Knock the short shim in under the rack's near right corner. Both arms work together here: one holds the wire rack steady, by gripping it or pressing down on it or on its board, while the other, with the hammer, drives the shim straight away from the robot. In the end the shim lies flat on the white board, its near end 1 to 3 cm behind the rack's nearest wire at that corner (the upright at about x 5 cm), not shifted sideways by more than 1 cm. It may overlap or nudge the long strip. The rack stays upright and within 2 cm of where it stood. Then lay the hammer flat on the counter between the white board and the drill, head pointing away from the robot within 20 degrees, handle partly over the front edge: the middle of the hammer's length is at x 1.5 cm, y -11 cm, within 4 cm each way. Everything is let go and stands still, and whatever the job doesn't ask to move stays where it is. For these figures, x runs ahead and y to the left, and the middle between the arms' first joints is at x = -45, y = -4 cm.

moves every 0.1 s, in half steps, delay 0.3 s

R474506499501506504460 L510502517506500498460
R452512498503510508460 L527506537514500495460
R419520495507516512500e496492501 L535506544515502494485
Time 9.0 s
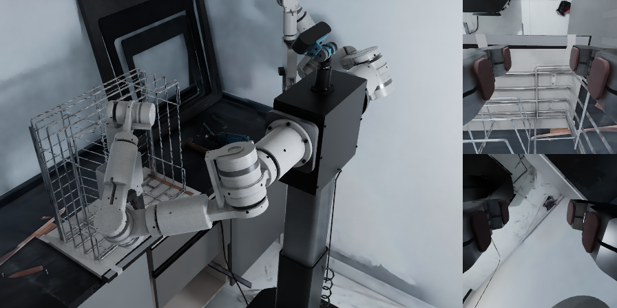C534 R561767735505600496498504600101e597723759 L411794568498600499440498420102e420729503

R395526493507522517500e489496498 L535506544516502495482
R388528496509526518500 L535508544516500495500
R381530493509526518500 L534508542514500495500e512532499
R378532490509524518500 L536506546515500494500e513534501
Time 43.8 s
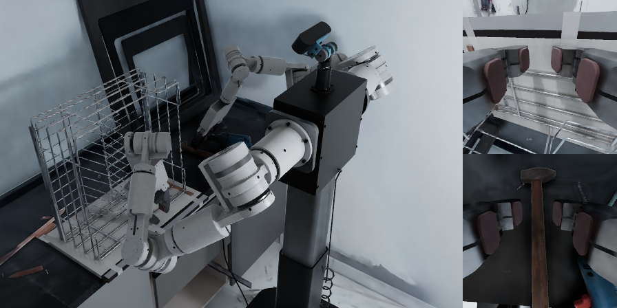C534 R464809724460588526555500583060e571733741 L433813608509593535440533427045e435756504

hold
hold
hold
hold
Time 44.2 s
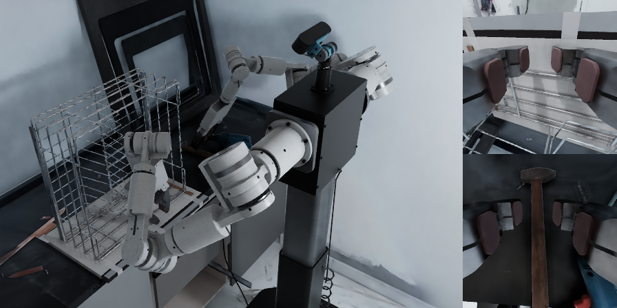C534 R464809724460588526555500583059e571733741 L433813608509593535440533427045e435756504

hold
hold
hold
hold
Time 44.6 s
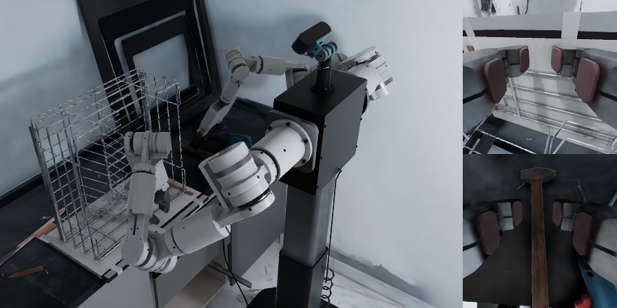C534 R464809724460588526555500583060e571733741 L433813608509593535440533427045e435756504

hold
hold
hold
hold
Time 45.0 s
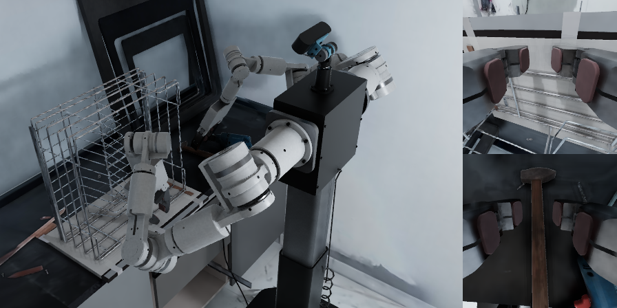C534 R464809724460588526555500583060e571733741 L433813608509593535440533427045e435756504

hold
hold
hold
hold
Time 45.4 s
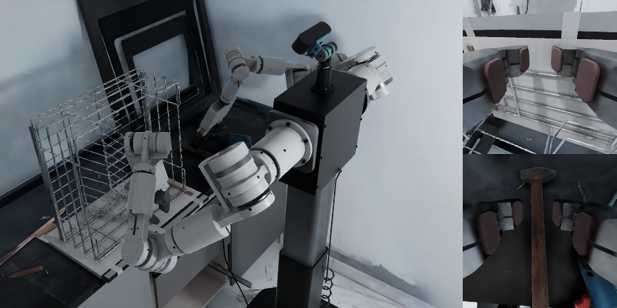C534 R464809724460588526555500583059e571733741 L433813608509593535440533427045e435756504

hold
hold
hold
hold
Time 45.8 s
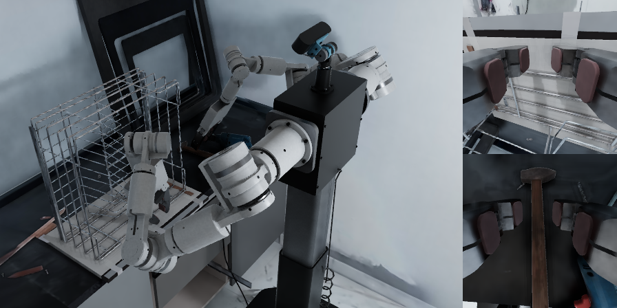C534 R464809724460588526555500583060e571733741 L433813608509593535440533427045e435756504

hold
hold
hold
hold
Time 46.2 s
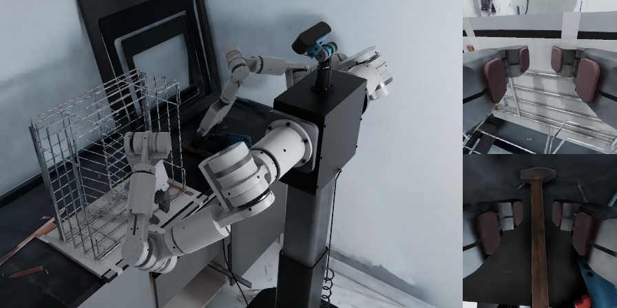C534 R464809724460588526555500583059e571733741 L433813608509593535440533427045e435756504

hold
hold
hold
hold
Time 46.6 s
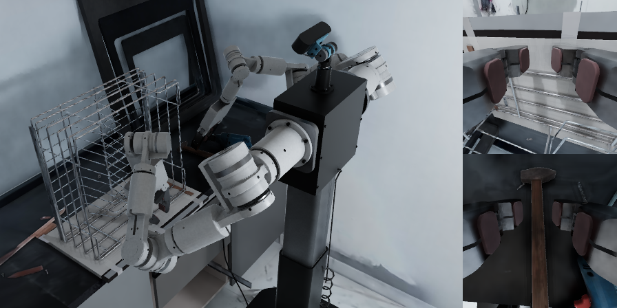C534 R464809724460588526555500583060e571733741 L433813608509593535440533427045e435756504

hold
hold
hold
hold
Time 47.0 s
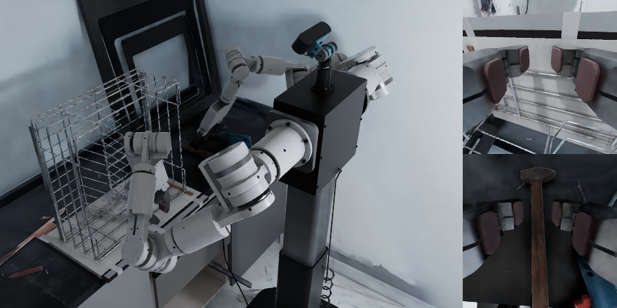C534 R464809724460588526555500583060e571733741 L433813608509593535440533427045e435756504

hold
hold
hold
hold
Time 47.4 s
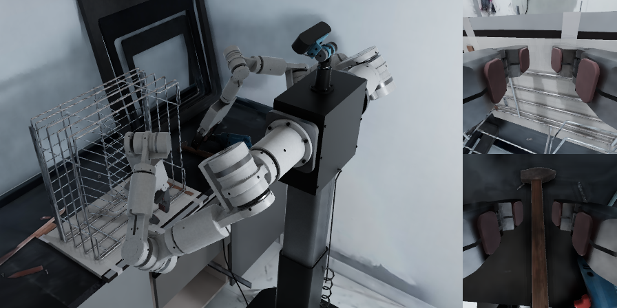C534 R464809724460588526555500583059e571733741 L433813608509593535440533427045e435756504

hold
hold
hold
hold
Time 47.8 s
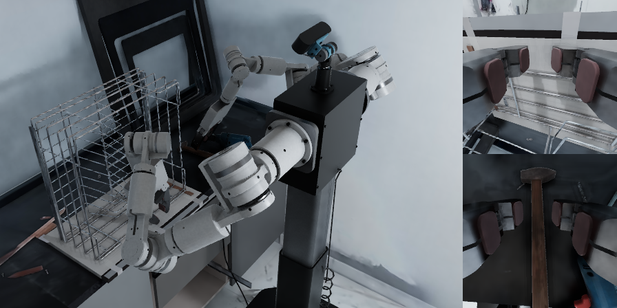C534 R464809724460588526555500583059e571733741 L433813608509593535440533427045e435756504

hold
hold
hold
hold
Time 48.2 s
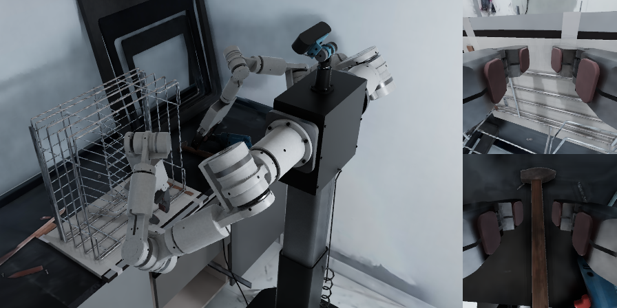C534 R464809724460588526555500583059e571733741 L433813608509593535440533427045e435756504

hold
hold
hold
hold
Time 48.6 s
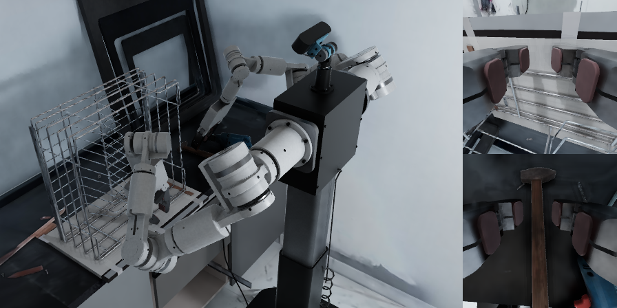C534 R464809724460588526555500583058e571733741 L433813608509593535440533427045e435756504

hold
hold
hold
hold
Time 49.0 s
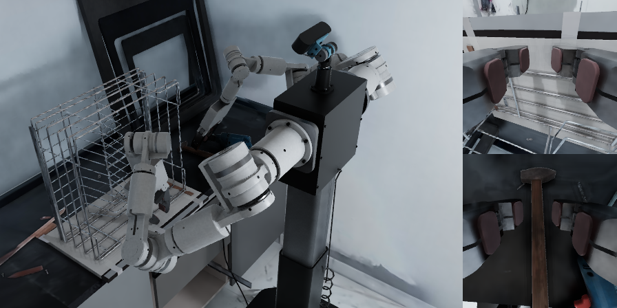C534 R464809724460588526555500583058e571733741 L433813608509593535440533427045e435756504

hold
hold
R499522498500498500500
R499544496500496500500
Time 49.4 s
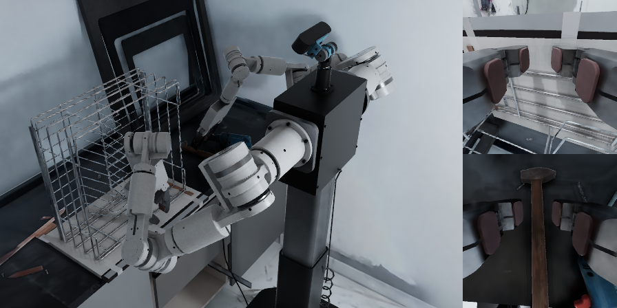C534 R464809724460588526555500583058e571734741 L433813608509593535440533427045e435756504

R502550496
R502544499
R503530500
R503518500
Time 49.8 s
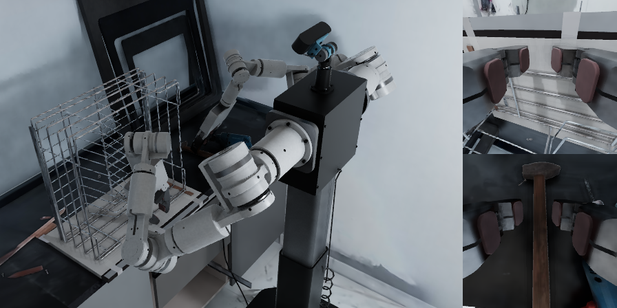C534 R464815723460588525554500584057e572736741 L433813608509593535440533427045e435756504

R500508500500500500465
R500504500500500500466
R500500500
hold
